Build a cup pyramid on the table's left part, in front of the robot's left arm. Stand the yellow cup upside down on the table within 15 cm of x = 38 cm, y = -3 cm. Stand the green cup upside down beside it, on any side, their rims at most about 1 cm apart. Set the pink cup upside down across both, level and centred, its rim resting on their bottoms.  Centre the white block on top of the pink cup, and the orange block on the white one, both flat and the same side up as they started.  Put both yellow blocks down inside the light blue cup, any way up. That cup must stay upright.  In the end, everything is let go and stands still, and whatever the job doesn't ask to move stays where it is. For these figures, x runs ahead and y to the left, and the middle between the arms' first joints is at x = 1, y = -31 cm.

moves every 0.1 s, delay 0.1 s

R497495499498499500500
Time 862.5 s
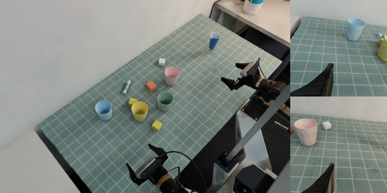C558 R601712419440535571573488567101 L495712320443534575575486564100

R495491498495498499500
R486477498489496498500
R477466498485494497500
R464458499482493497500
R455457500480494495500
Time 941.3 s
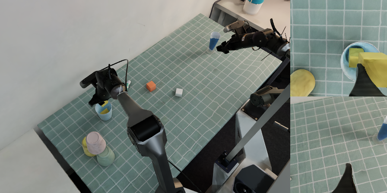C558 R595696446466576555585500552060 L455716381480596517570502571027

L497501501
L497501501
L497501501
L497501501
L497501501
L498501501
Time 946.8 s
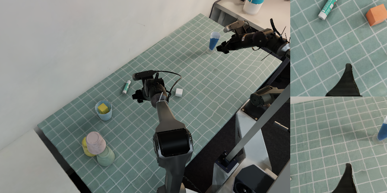C558 R595696446466576555585500552060 L506717389494591541598497522056

L533501509505510501500
L536504510505511501500
L542505512505513501500
L533504510504510501500
L532509510503511501500
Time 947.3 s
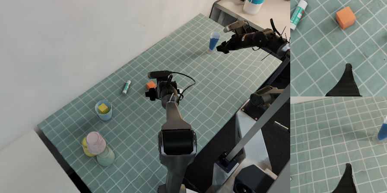C558 R595696446466576555585500552060 L521719392500588547600496507056

L534514511503511502500
L540516513504513502500
L532513510503511501500
L527513509503509501500
L522513509503509501500
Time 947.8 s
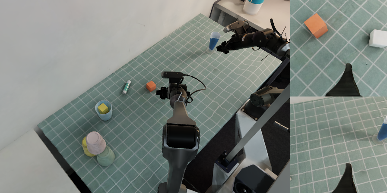C558 R595696446466576555585500552060 L533725396505586550600498492056

L522514509503508501500
L520512508502508501500
L518510506502506500500
L515507505502505500500
L512506505502504500500
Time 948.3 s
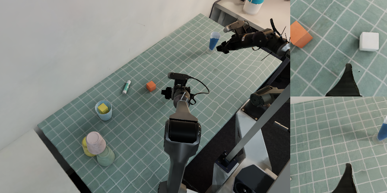C558 R595696446466576555585500552060 L540730399509585552598500483056

L511506504501503499500
L510507504501503499500
L510507504501503499500
L510506504501504500500
L509504503
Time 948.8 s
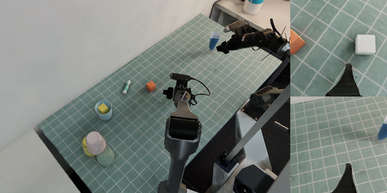C558 R595696446466576555585500552060 L542733401511584553598500479056

L507501502
L506499501
L505498502
L505498502
L505498501
L505498501
L505498502
L505498502
L505498502
L505498501
L505498501
L504498502
